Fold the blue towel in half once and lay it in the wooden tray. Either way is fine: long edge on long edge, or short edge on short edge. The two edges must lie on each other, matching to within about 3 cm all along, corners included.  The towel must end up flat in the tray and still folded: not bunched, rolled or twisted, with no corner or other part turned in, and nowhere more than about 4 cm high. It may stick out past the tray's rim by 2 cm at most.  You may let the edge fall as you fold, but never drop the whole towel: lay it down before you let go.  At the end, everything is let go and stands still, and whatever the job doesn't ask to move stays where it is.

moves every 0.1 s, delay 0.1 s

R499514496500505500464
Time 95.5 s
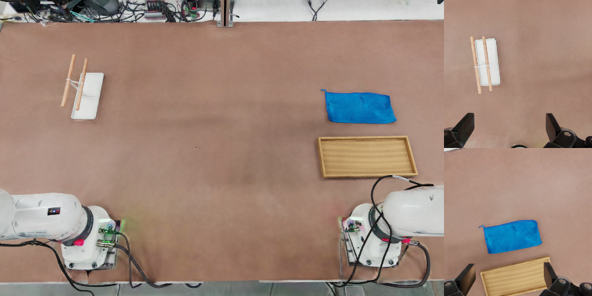C570 R664642404501600503598500481084e643596286 L386642397499600498600501490085e378595283

R497529493500510500464
R496542489500515500465
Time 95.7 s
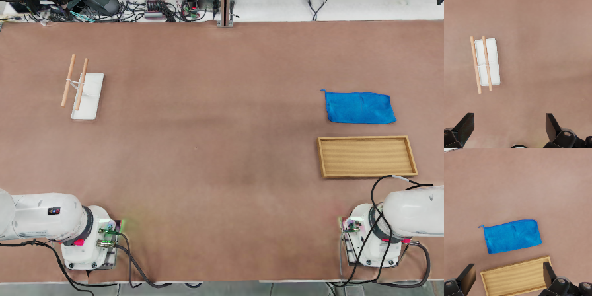C570 R664645404501600503597500478066e643596286 L386642397499600498600501490085e378595283

R496535488500513500481
R495535483501513500500
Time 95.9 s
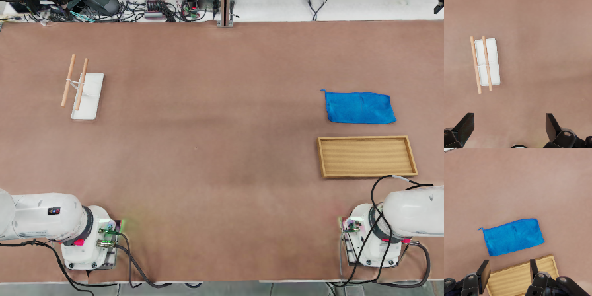C570 R664652404500600502596500470047e643596285 L386642397499600498600501490085e378595283

R494533481502515499500
R493537479502517499500
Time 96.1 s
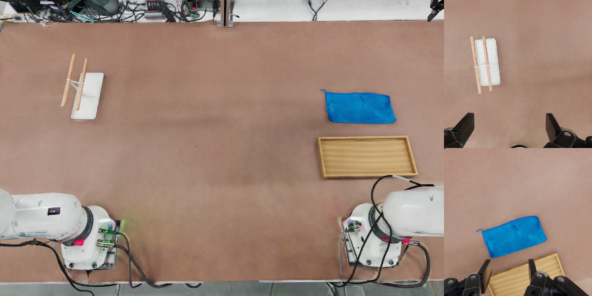C570 R664658403500600501593501464047e643595284 L386642397499600498600501490085e378595283

R494529481502513499500
R495531480501513499500
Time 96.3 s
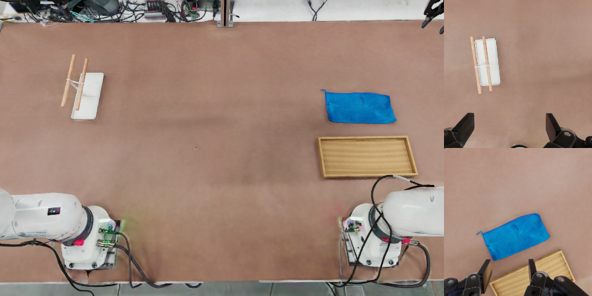C570 R662664401499600501590501457047e642595282 L386642397499600498600501490085e378595283

R496533481501514498500
R496538480501516498500
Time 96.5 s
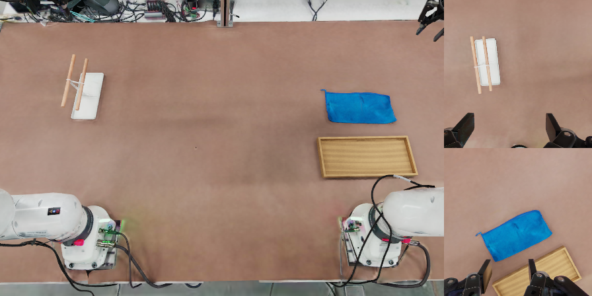C570 R662669400499600501587501451047e642595280 L386642397499600498600501490085e378595283

R497530483501513498500
R498531482502513498500
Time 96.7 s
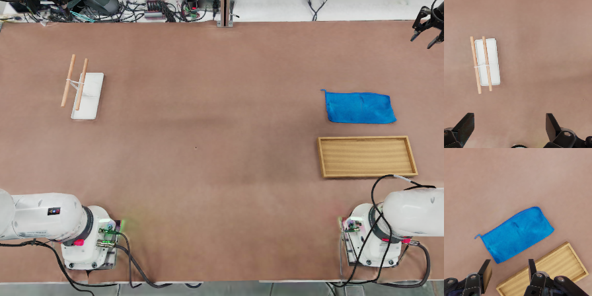C570 R661675398499600500583501445047e642594279 L386642397499600498600501490085e378595283

R499532482502515498500
R499537481502517498500
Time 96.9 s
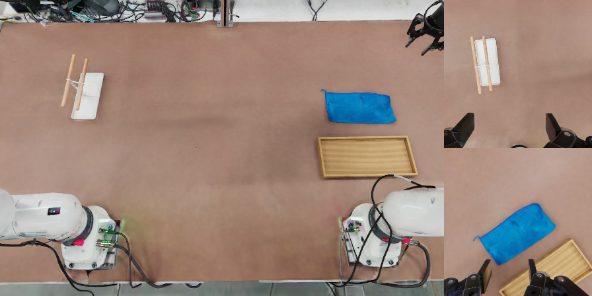C570 R660680397499600501579501439047e642594279 L386642397499600498600501490085e378595283

R499528483501513497500
R499530483501513497500
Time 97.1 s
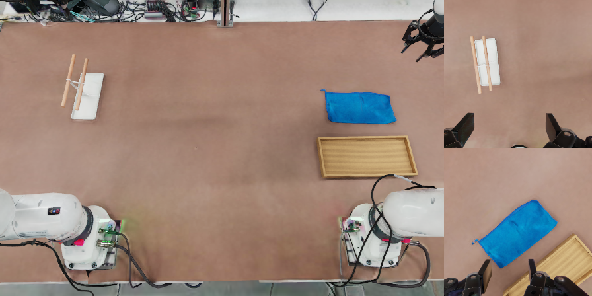C570 R660687395499600500574501433047e642594278 L386642397499600498600501490085e378595283

R499531483501514497500
R500536482502516497500
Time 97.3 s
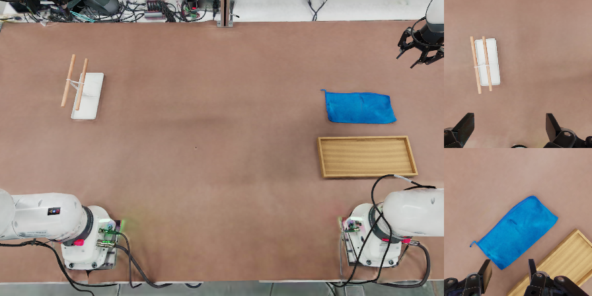C570 R659692394499600500570501428047e642594278 L386642397499600498600501490085e378595283

R502528484502513497500
R502530484501513497500
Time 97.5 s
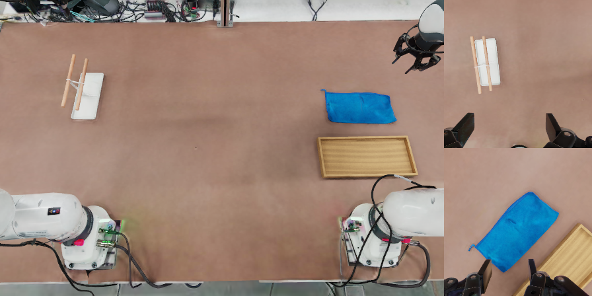C570 R658698392499600500564501423047e642594278 L386642397499600498600501490085e378595283

R502532484501514498500
R501537484501516498500
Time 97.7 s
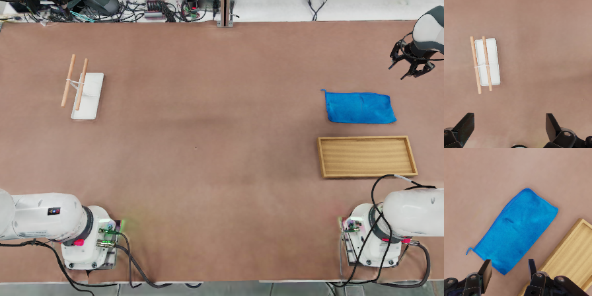C570 R658703390499600500559501419047e642594278 L386642397499600498600501490085e378595283

R502529487501513498500
R501533488501514498500
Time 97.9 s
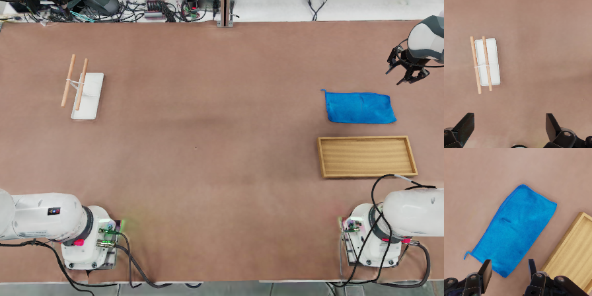C570 R657708387499600500553501415047e642594278 L386642397499600498600501490085e378595283

R501536489501515498500
R500542489500517498500
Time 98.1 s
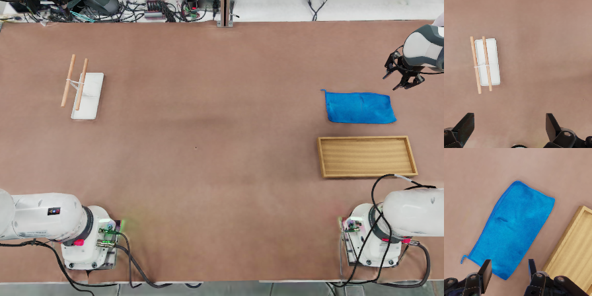C570 R657713386499600501547501412047e642594279 L386642397499600498600501490085e378595283

R501535492500513498500
R501537492500513498500
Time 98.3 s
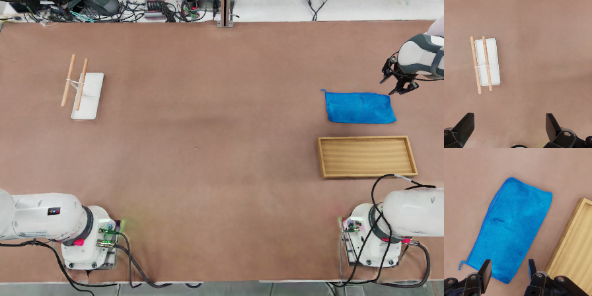C570 R656719384499600500540501408047e642595280 L386642397499600498600501490085e378595283

R501538492500514498500
R500543490500516498500
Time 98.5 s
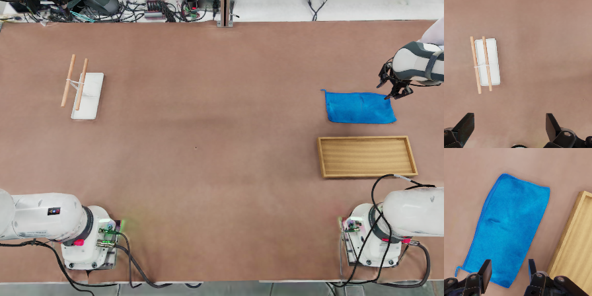C570 R656724383499600500534500406047e642595283 L386642397499600498600501490085e378595283

R501534492500513498500
R501537492500513499500
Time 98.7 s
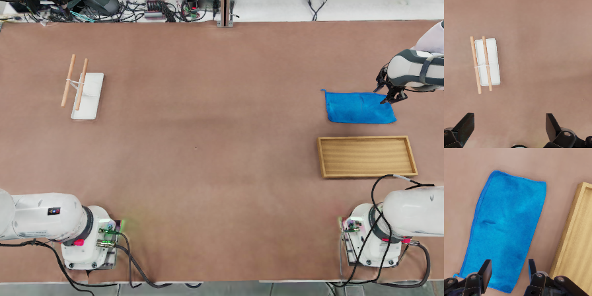C570 R655731381499600500526500403047e642596285 L386642397499600498600501490085e378595283

R501538492500514499500
R500541491501516499500
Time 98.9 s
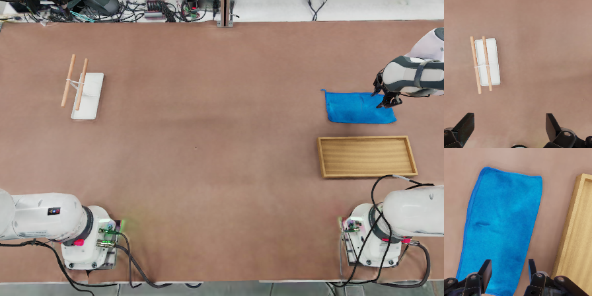C570 R655736380499600500520500402047e642596288 L386642397499600498600501490085e378595283

R500535492500513499500
R499532492500512499500
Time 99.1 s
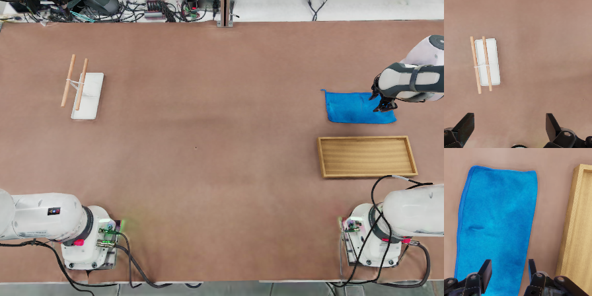C570 R655742378499600500513500401047e642597292 L386642397499600498600501490085e378595283

R499527494500510499500
R499523496501509499500
